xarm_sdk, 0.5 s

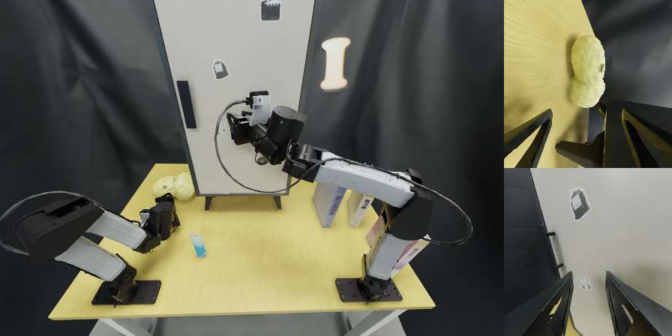R 272 30 506, 82 55 17, 57 -81 -11, 47. L 308 339 87, 93 22 -29, 28 7 96, 98. Camera -250 -5 723, 79 -1 -61, -1 -100 0
right.set_servo_cartesian([272.3, 30.5, 505.8, -33.5, -78.4, -112.1])
right.set_gripper_position(410)
left.set_servo_cartesian([307.6, 339.1, 86.6, 106.6, 0.2, 103.2])
left.set_gripper_position(846)

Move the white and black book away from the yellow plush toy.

right.set_servo_cartesian([258.1, 97.8, 515.3, -7.3, -63.6, -132.9])
right.set_gripper_position(399)
left.set_servo_cartesian([347.6, 350.0, 89.8, 103.9, 1.3, 103.3])
